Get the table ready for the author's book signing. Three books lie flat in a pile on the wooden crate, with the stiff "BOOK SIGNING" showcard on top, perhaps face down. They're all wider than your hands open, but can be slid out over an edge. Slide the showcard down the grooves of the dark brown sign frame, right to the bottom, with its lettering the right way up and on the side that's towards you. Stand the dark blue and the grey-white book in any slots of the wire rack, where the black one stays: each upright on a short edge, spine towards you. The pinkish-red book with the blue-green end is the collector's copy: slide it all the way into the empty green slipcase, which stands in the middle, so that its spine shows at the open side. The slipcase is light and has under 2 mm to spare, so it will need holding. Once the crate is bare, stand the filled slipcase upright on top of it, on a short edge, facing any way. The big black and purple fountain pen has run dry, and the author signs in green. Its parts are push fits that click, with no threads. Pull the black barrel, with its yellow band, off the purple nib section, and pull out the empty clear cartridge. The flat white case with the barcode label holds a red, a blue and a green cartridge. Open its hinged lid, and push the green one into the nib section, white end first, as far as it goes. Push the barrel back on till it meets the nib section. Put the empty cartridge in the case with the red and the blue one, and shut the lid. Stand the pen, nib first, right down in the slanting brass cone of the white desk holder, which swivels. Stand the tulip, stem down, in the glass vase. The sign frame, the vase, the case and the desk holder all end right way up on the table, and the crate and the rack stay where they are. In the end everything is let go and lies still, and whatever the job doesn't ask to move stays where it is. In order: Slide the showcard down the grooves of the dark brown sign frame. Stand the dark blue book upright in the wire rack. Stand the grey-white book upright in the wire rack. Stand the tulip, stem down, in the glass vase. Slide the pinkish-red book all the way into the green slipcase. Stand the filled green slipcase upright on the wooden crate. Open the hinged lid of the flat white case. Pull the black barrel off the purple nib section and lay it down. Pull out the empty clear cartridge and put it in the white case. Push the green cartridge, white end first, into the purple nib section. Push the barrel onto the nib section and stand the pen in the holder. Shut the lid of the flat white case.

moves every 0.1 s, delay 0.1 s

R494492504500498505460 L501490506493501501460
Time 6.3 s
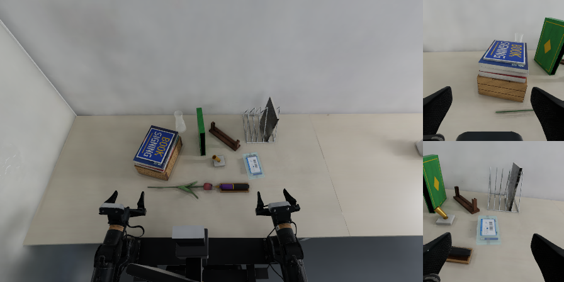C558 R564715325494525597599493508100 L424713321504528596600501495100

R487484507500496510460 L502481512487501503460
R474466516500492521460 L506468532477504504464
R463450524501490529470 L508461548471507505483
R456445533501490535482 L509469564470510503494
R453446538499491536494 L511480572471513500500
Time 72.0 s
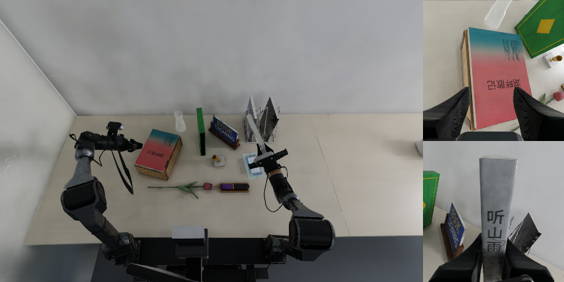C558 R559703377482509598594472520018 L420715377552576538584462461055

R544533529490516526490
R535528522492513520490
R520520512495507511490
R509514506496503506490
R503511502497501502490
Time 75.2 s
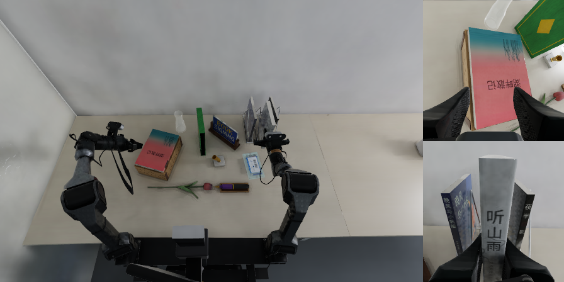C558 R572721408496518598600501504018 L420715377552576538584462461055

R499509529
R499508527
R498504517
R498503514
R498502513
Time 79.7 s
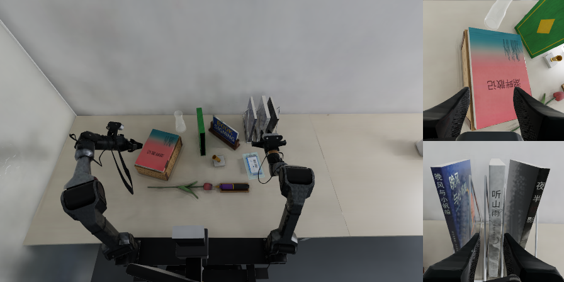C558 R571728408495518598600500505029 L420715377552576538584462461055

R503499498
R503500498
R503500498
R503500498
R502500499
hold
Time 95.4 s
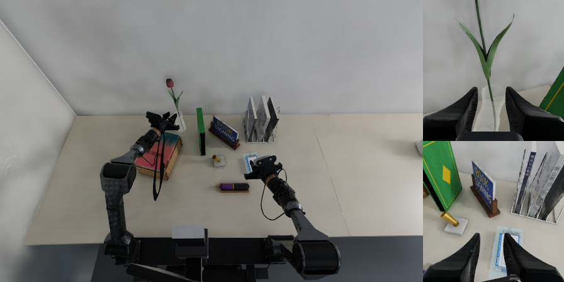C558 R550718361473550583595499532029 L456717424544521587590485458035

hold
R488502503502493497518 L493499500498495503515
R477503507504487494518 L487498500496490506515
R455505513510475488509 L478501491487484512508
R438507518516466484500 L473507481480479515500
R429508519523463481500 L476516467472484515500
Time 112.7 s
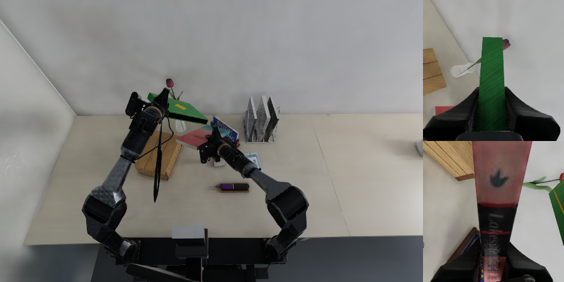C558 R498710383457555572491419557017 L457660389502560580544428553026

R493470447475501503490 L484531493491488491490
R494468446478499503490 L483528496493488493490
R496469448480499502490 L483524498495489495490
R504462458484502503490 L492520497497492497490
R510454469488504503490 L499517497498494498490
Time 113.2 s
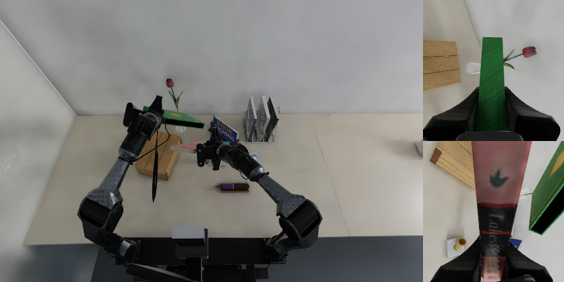C558 R496696362455571553495438578017 L450671386496569573529431567026

R518448483494507504490 L507514496499497498490
R524446492498510504490 L514513495500500497490
R526454499500511503490 L517511495500502497490
R526462502501510501490 L517508496501503497490
R523475503501508499490 L514505498501502498490
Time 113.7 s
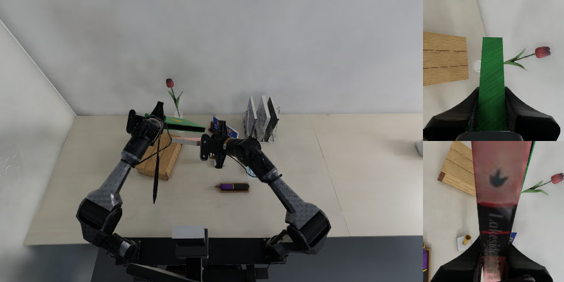C558 R501675359454569556508441580017 L453676383496571570526433569026

R519483502501507498490 L512503499
R514491502500505498490 L509502500
R510496502500503498490 L506502501
R508498502 L504502502
R508498501 L504501502
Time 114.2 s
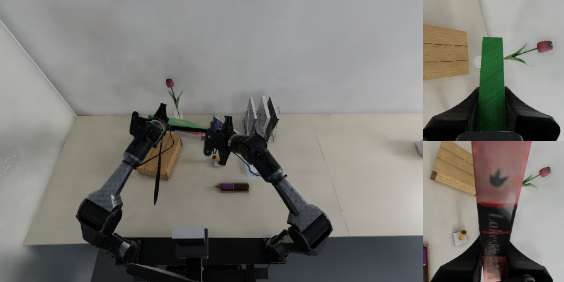C558 R504671359457569558512440579017 L455677382498571570525432569026

R507498501 L504501502
R507499501 L504501502
R506499501 L503501502
R505499501 L502500501
R502499501
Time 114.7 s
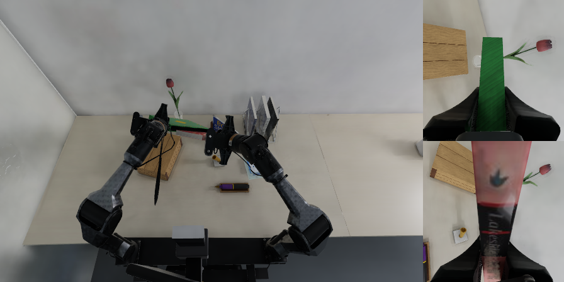C558 R506671359458569559511440579017 L456677383498570571525431568026

hold
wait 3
R498501501
R497502502
R494504505
R491506507
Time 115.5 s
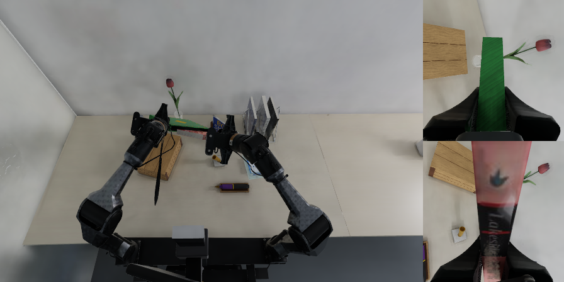C558 R506670360459569559512439579017 L456677383498570571526431568026

R488507510
R487509512
R487508511
R487507510
R489505508
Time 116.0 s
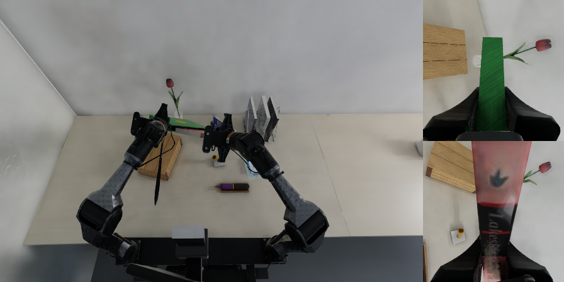C558 R504672363460570559512440579017 L456677383498570571526431568026

R490504506
R492503504
R493502503
R494502504
R495502505
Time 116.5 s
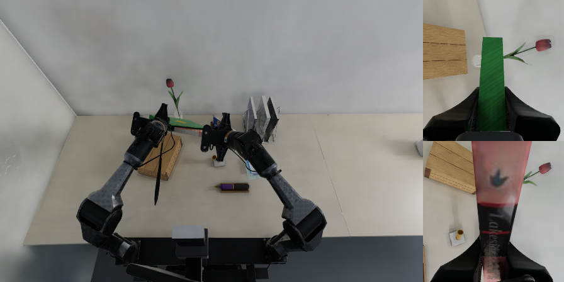C558 R503672364459570559512440579017 L456677383498570571526431568026

R497501506
R499498506
R498497505
R500497505
R499499503
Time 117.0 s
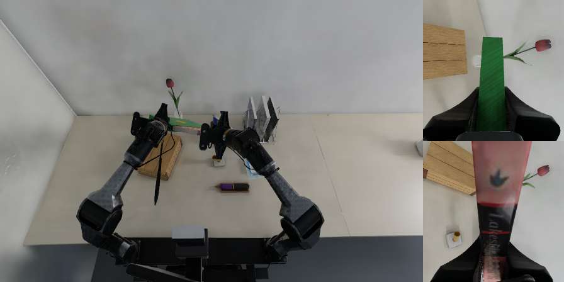C558 R501672365459569560511439578017 L456677383498570571525431568026

R498500503
R496500502
R494500500
R494500499
R495499499
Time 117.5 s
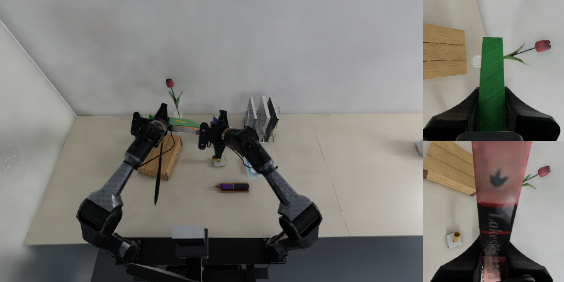C558 R500672366459570559511439579017 L456677383498570572525431568026

R497499500
hold
hold
hold
R499501500500501501490
R498502499502502502490
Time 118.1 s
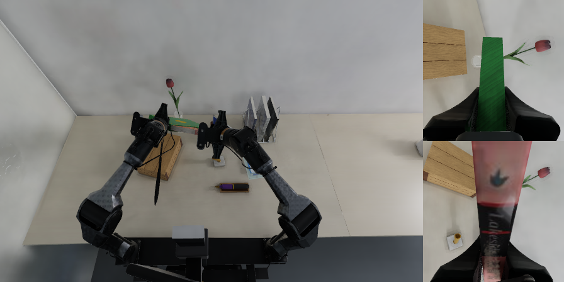C558 R499672365459569559511440579017 L456677383498570572525431568026

R497504497504504504490
R497505495506505505490
R497503493508506505490
R497502492509506505490
R497502494508504505490
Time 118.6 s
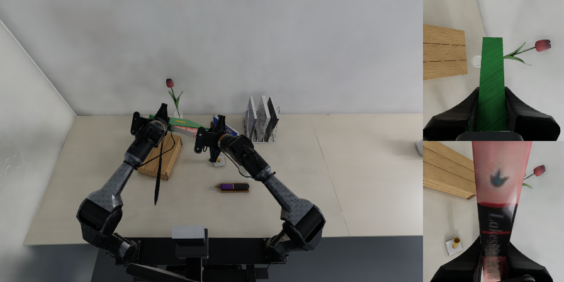C558 R497675364460563567520435573017 L456677383498570571526431568026

R498502495507503505490
R499501499505501504490
R499501501504499504490
R499501503503498503490
R499501504503497503490
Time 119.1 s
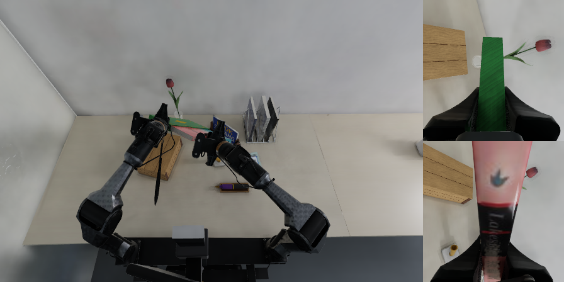C558 R496677364458557571525432569017 L456677383498570571526431568026

R500500503502497503490
R500500503502497502490
hold
R501498500
R501498499
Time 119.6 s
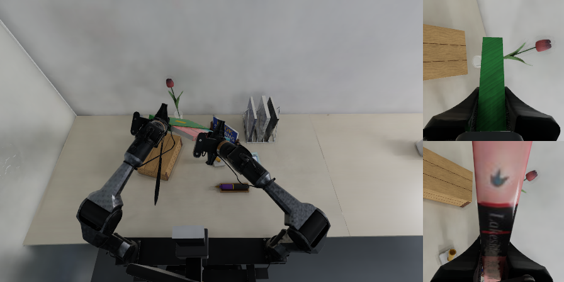C558 R496678366456555570525432569017 L456677383498570571526431568026

R501498499
R501498499
R502498499
R502498499
R501498500
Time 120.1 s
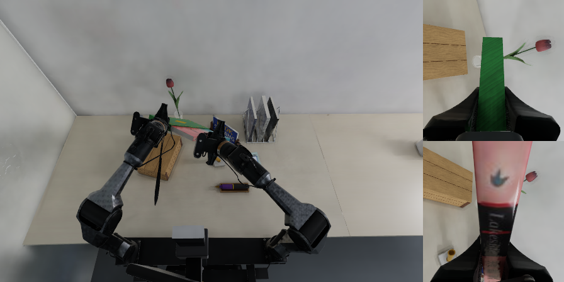C558 R496678365455555570524432569017 L456677383498570571526431568026

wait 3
R499500500
R498500501
R496502502
R494503504500501501490
R490505507
R486507511
R483509515
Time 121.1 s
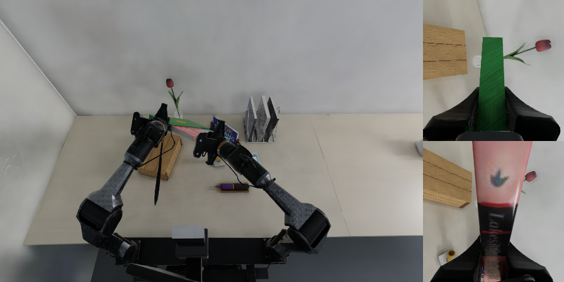C558 R495678366455555571525432569017 L456677383498570571525431568026

R481509517
R480509517
R481509515
R486507511
R488506510
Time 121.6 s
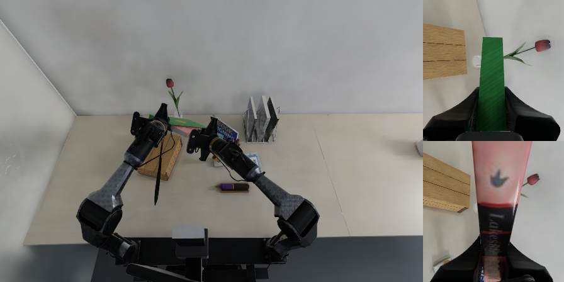C558 R488681372455554571526432569017 L456677383498570572525431568026

R489506509
R489506509
R489506508
R491505506
R491505506
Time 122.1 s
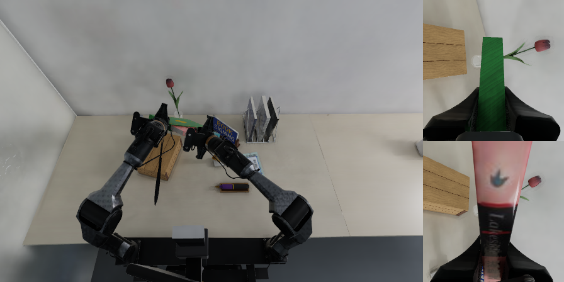C558 R486683374455554571526432569017 L456677383498570572525431568026

R491505506
R492504506
R494504504
R495503502
R495503502
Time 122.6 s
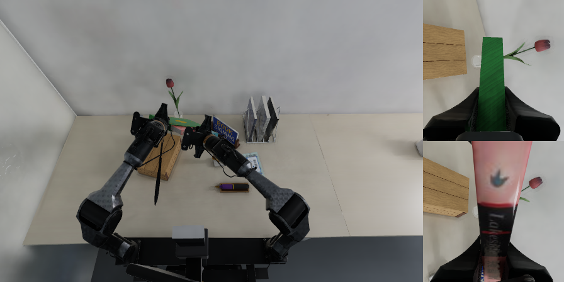C558 R484684376455554571526432569017 L456677383498570572525431568026

R496503502
R496503502
R497502501
R498501501
R500501500
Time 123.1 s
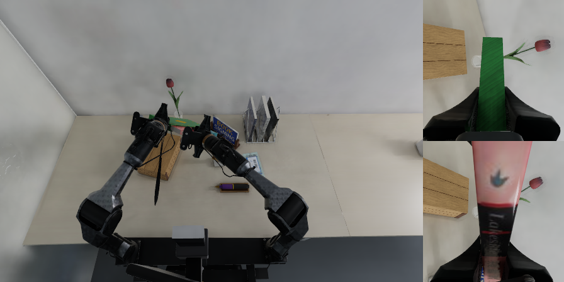C558 R483684376455554571526432568017 L456677383498570572525431568026

hold
R500500500500500501518
R500500500500500501518
R500501499500500500514
R502505498 L501497502
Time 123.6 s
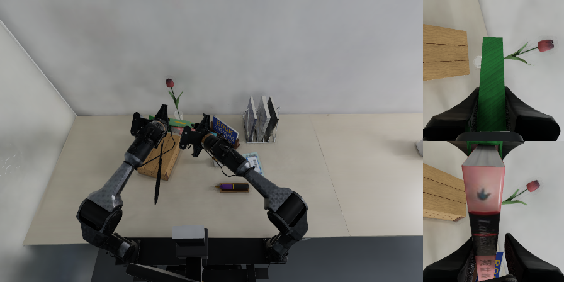C558 R482683377454552572527431568033 L455678382497571570526433569026

R503506498 L501496502
R503506499 L501496502
R507506497 L501496502
R510506494498501498500 L501497502
R517502489498501498500 L501497502
R520500486498501498500 L501497502
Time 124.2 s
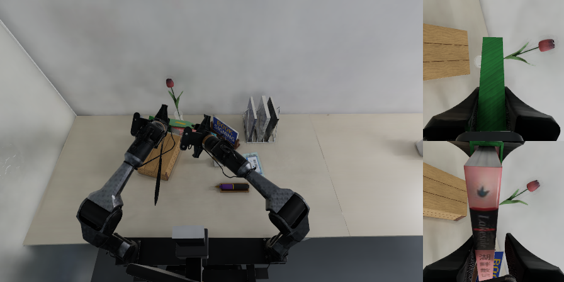C558 R483682375454552572527431568033 L455678382497571570526433569026

R521499486498501498500 L500497502
R520501488498501497500 L500497501
R517504490497501497500 L500497501
R515505492497501497500 L500498501
R513506494497501498500 L499498501
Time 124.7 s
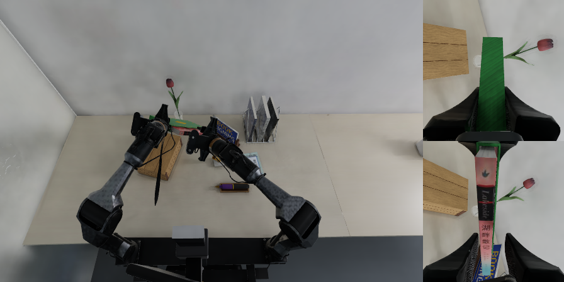C558 R490678370454551572527430566033 L456678383498571571526432569026

R512508494496501497500
R510511495496500497500 L500498500
R509511495496500497500
R509511495496500496500
R508511496496501497500
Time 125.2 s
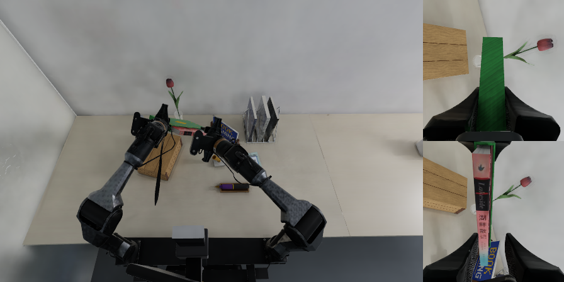C558 R492676368454551572526430566033 L456678383498571571526432569026

R506513497496501497500
R505513498496501497500
R504514499495501497500
R504513499496501498500
R503513499496501498500
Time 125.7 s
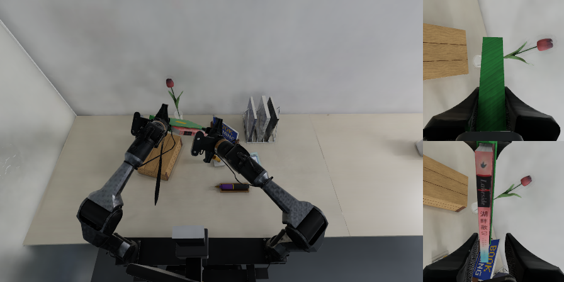C558 R493676368455552572526430567033 L456677383498571571526432568026

R502511500497500498500
R501507500
R501505500
R500504500
R500503501
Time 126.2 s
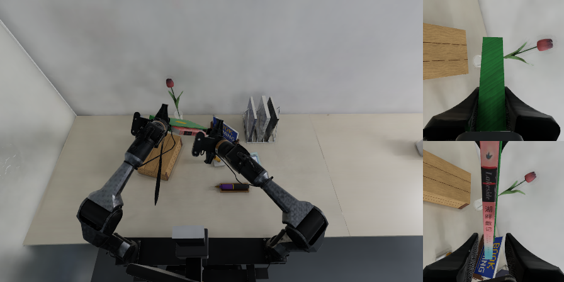C558 R494678367455555571525431568033 L456677383498571571526432569026

hold
hold
hold
hold
R499501500500500500466
R499501500500500500466
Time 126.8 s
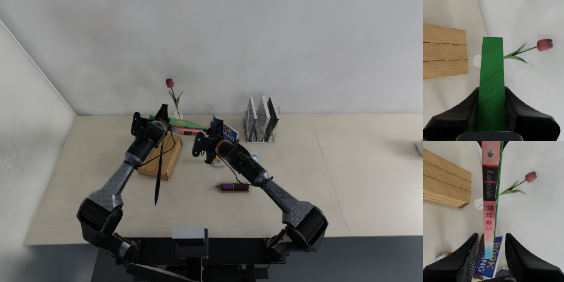C558 R494678367455555571525431568019 L456677383498571571526432569026

R499501500500500500481
hold
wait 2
R497500501
R496501502
R492503505
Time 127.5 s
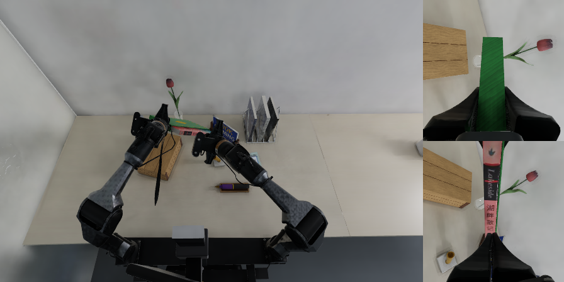C558 R494680368456556570525432569000 L456677383498571571526432569026

R489503508
R487502511
R485499512
R484498512502499502500
R484498512502499502500
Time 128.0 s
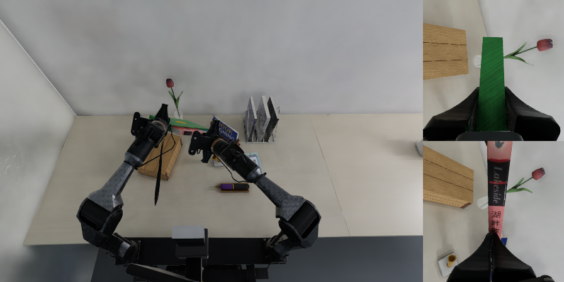C558 R490684371457557570525433570000 L456677383498570571526432568026

R484499511502499502500
R484499511502499502500
R484500511502499502500
R484499511503499502500
R486498509503499501500
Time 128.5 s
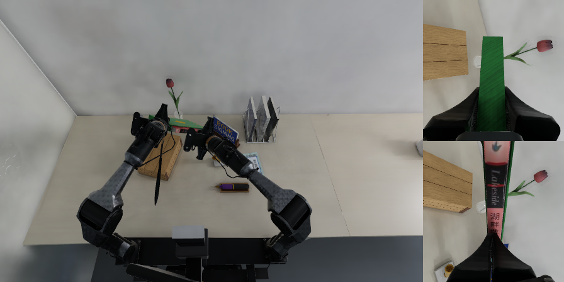C558 R486687376456557569526434571000 L455677383497570571526432569026

R488497507503499501500
R489496506503499501500
R490495506503499501500
R491495505
R492495504
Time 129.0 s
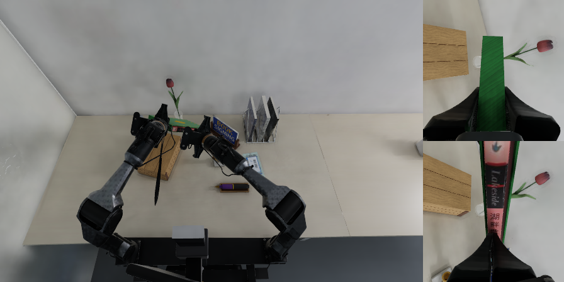C558 R483688378456557570526434570000 L455677383497571571526432569026

R493494502
R494494501
R495494501
R496494501
R497491498
R500490494
